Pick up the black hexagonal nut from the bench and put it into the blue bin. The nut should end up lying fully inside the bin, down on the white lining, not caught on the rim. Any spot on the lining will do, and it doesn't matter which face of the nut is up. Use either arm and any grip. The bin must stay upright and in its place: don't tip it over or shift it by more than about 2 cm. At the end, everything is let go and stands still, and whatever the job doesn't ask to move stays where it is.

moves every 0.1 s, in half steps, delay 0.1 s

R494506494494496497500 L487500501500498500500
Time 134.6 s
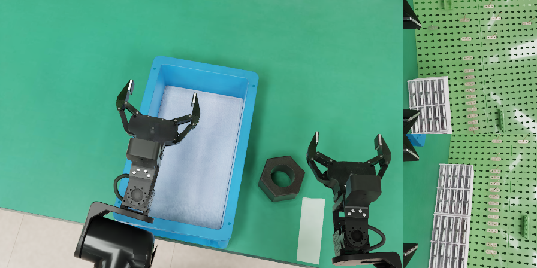C568 R566722347507501600600496493108e566717204 L482700361520482596598509481108e445718225

R489512488486490496500 L473500502500494500500
R479520475476482495500e567488480 L451500503500490500500e455498506
R472526468470476492500e584482481 L436502505500486500500e440496507
R469528462464470486500 L431502505499486503500
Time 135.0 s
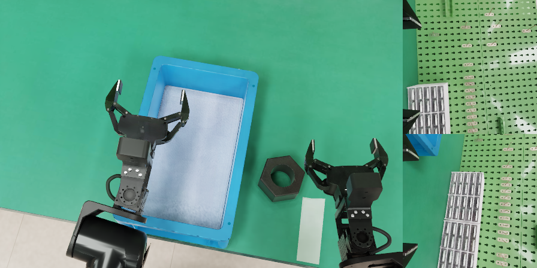C568 R563727343496517598600492505108e575715202 L472700362513482597599509488108e440718225

R464532461461470488500 L429502504500486500500
R466528462463470489500 L418500506500484500500e448492502
R466528464463470489500 L415500505500482500500e437490507
R471532466462470487500 L424500505500484504500
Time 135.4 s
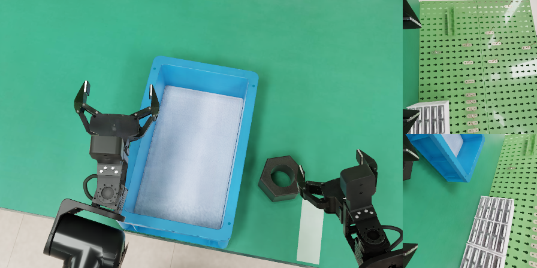C568 R556736334478546586595490530108e587711205 L457700363502482598600508500108e432717226

R469530467463470489500 L424500505499484503500
R470530469463470489500 L417500504500484500500e458488503
R470532469461470488500 L417502504500484500500e452486505
R476528475466474490500 L430502503499486503500
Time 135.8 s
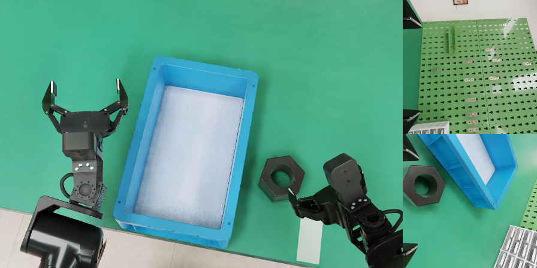C568 R549745326466571562585495552108e594707215 L441700364491482598599509511108e425715226

R480524482473478490500 L442502504500488500500
R487520485482484492500 L455502503500492500500
R492512491488490495500 L469502502500494500500e477492504
R497506495495496499500 L487500501e480492505
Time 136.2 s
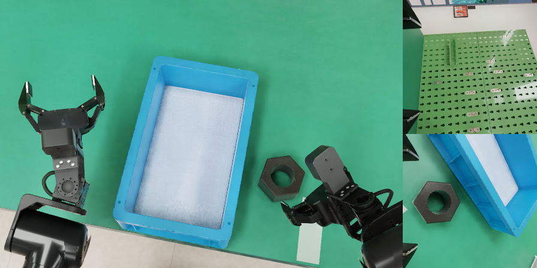C568 R546748322463580547578500562108e598703224 L431700364484482597598508518108e421714227

L498502501
hold
hold
hold
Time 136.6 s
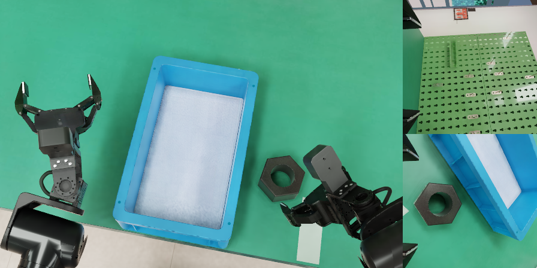C568 R546748322463581546578500563108e597703225 L431700365484482597598509518108e419713227

hold
R497516506
R492530514
R485548522
R479556528
R482554524
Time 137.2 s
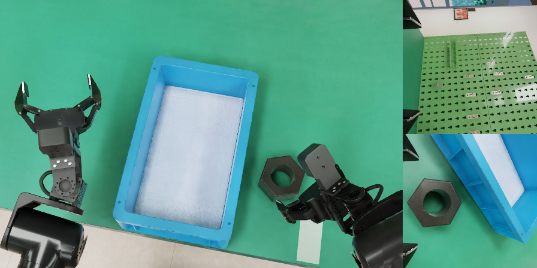C568 R544757327463580546578500563108e595704227 L431700365484482597598509518108e419713227

R483544522
R488532519
R487526514
R493516511
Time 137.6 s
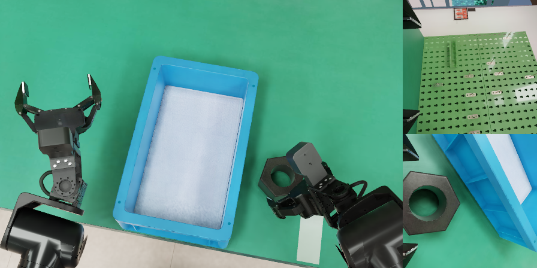C568 R541765330463581546578500563108e591705230 L431700365484482597598509518108e419713227

R495510507
R499504505
hold
hold
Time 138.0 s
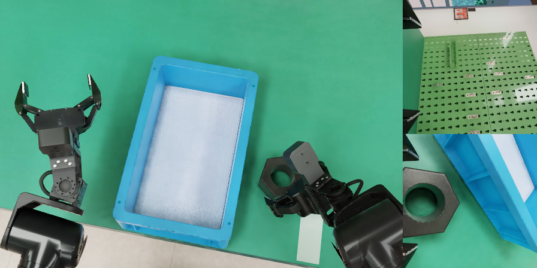C568 R541766331463581546578500563108e590705230 L431700365484482597598509518108e419713227

hold
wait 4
R500500500500500500460
R500500500500500500460
R500500500500500500460
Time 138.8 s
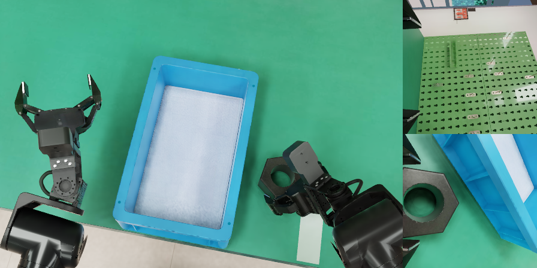C568 R541766331463581546578500563086e590705231 L431700365484482597598509518108e419713227

R499500498498500501460
R498500501498500501460
R498500501500500500460
R500482500
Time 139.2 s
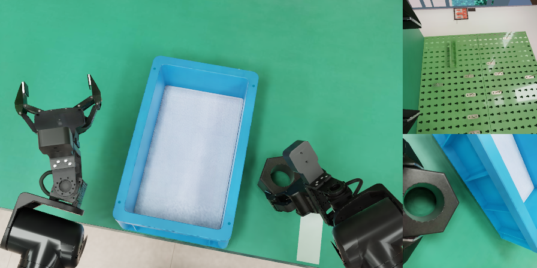C568 R541766331463581546578500563086e590705231 L431700365484482597598509518108e419713227

R499466498
R500430504
R501402506502504499490
R494372513
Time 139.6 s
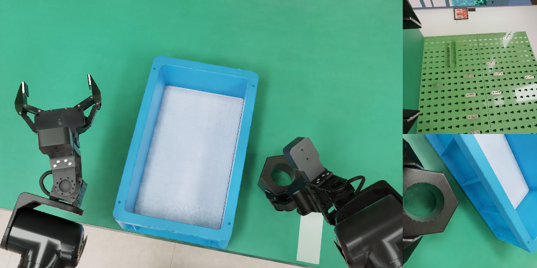C568 R540755330464582545579500562086e590704234 L431700365484482597598509518108e419713227

R484360512503504501490
R456362521504504502490
R434372526505504501490
R400422530504504502490
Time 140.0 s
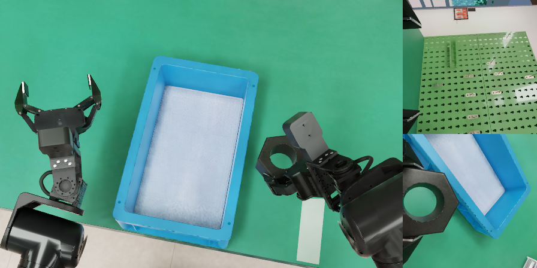C568 R532731332464581546580501560086e585700244 L431700365484482597598509518108e419713227

R380458537502506499490e436462585
R348490537500504500490e404480574
R350518532
R378536525497502499490
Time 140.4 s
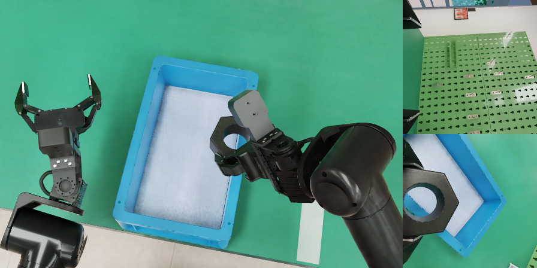C568 R507729339467581549582500557086e574695257 L431700365484482597598509518108e419713227

R387536524
R407530519500502500490e459472533
R427522514e489454541
R461516513
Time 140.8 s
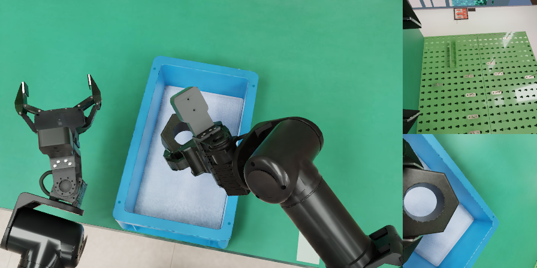C568 R486735343466581548583502555086e562691262 L431700365484482597598509518108e419713227

R482510513
R490504506
hold
hold
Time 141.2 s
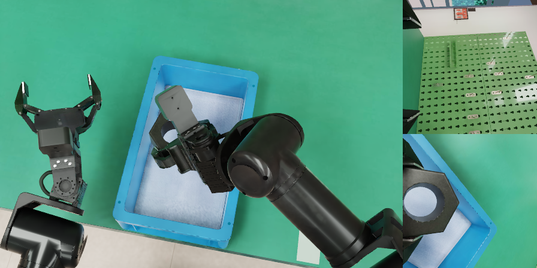C568 R484736344467581549583500556086e562687266 L431700365484482597598509518108e419713227

hold
R500516500
R497534499
R497570495
R500594496
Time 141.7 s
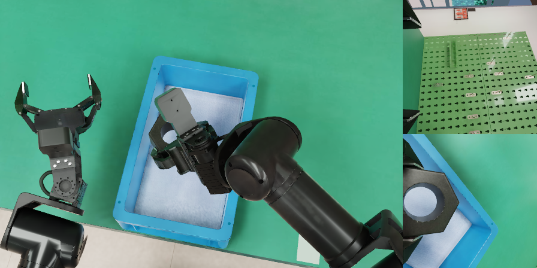C568 R483742345467580550583500555086e561688265 L431700365484482597598509518108e419713227

R502600492e498510492
R502590492e496504498
R505566497
R506548499
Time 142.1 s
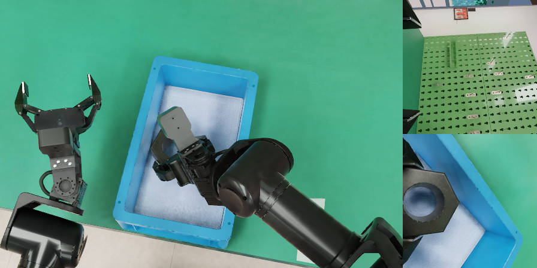C568 R484760344467581549583500555086e560690264 L431700365484482597598509518108e419713227

R500526500
R500518500
R500508500
hold
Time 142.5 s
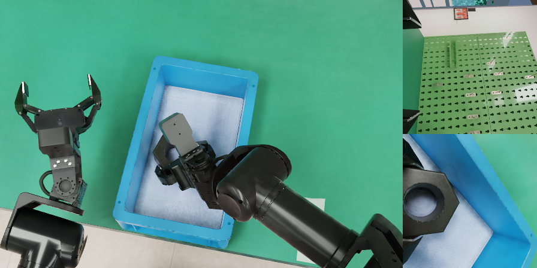C568 R483764344467581549583500555086e560689265 L431700365484482597598509518108e419713227

hold
hold
R501500502500502500522
R501500502500502500522
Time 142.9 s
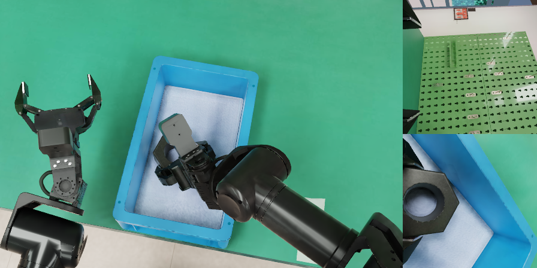C568 R483764344467581549583500555087e560688265 L431700365484482597598509518108e419713227

R500500500500500500519
R499500498500500500508
hold
hold
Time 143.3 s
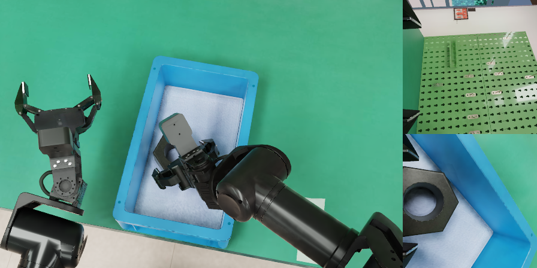C568 R483764344468581549584500555107e561688265 L431700365484482597598509518108e419713227

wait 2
R502480499
R502458499
R501416502
R501388502
R504378500
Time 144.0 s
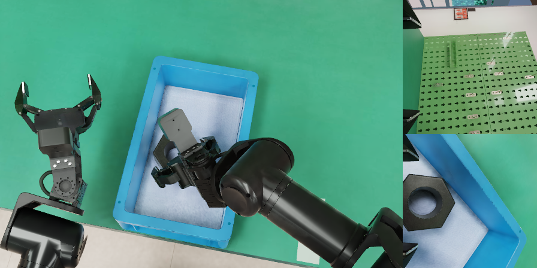C568 R484750342468582548584500555107e564686267 L431700365484482597598509518108e419713227

R509386492
R512420489
R510448490
R507478492e516486504
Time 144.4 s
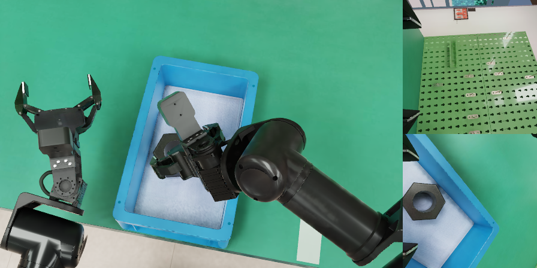C568 R486734340468581549584500555107e569682268 L431700365484482597598509518108e419713227

R502492499e510488506
hold
hold
hold
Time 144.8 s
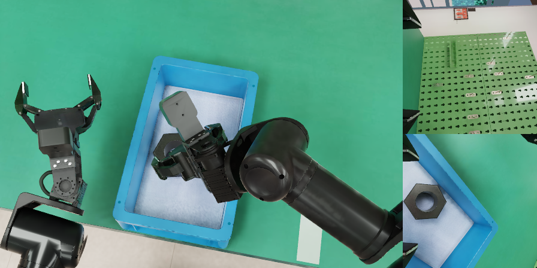C568 R486733340468581549584500555107e571681269 L431701365484482597598509518108e419713227

hold
hold
hold
hold
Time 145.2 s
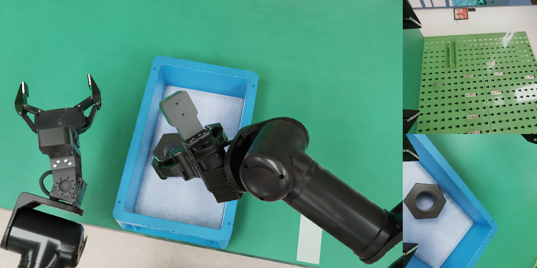C568 R486733340468581549584500555107e571681269 L431701365484482597598509518108e419713227

hold
hold
hold
hold
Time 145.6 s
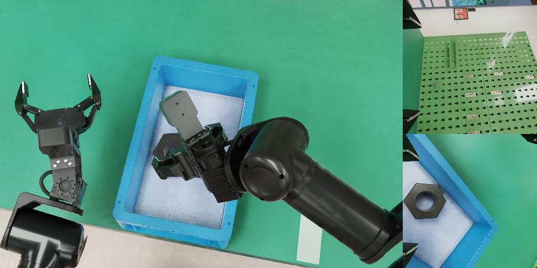C568 R486733340468581549584500555107e571681269 L431701365484482597598509518108e419713227

hold
hold
hold
hold
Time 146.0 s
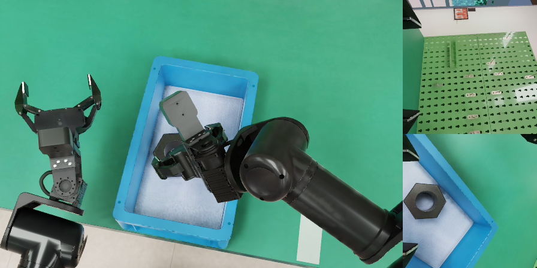C568 R486733340468581549584500555107e571681269 L431701365484482597598509518108e419713227

done
